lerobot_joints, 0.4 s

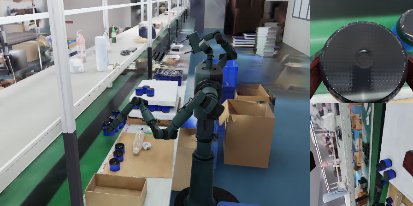R joints 142 32 110 122 118 -76 -51, 186 -487 517, 92 0 -40, -40 1 -92, 86. L joints -124 -105 140 -79 12 85 -47, 619 122 67, 63 -6 -78, -9 -100 0, 59. Camera 86 1829 897, 13 -93 -34, -99 -14 0
{"right_j1.pos": 141.9, "right_j2.pos": 32.1, "right_j3.pos": 110.1, "right_j4.pos": 122.1, "right_j5.pos": 118.3, "right_j6.pos": -76.4, "right_j7.pos": -50.9, "right_grip.pos": 100, "left_j1.pos": -123.6, "left_j2.pos": -105.5, "left_j3.pos": 139.7, "left_j4.pos": -79.0, "left_j5.pos": 12.1, "left_j6.pos": 85.2, "left_j7.pos": -46.9, "left_grip.pos": 69}

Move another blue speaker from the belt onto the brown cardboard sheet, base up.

{"right_j1.pos": 141.9, "right_j2.pos": 32.1, "right_j3.pos": 110.1, "right_j4.pos": 122.1, "right_j5.pos": 118.3, "right_j6.pos": -76.4, "right_j7.pos": -50.9, "right_grip.pos": 100, "left_j1.pos": -122.9, "left_j2.pos": -105.0, "left_j3.pos": 139.8, "left_j4.pos": -80.6, "left_j5.pos": 12.4, "left_j6.pos": 85.7, "left_j7.pos": -46.7, "left_grip.pos": 51}
